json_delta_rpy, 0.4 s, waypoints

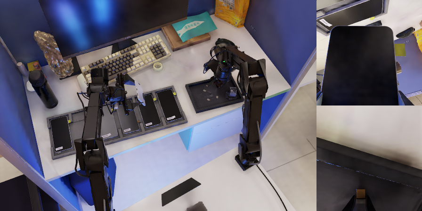R 361 -418 18, 2 0 -100, 9 -100 1, 11. L 404 -24 183, -6 -84 -54, 90 -28 33, 76. Camera -226 225 1209, 45 -24 -86, -48 -88 -1

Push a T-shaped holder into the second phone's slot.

{"right": {"position": {"x": -1.3, "y": -0.9, "z": 20.7}, "rotation": {"roll": -0.4, "pitch": 0.3, "yaw": 0.0}, "grip": 0.00}, "left": {"position": {"x": 0.1, "y": -0.1, "z": 0.1}, "rotation": {"roll": -0.1, "pitch": -0.1, "yaw": 0.0}, "grip": 0.70}}
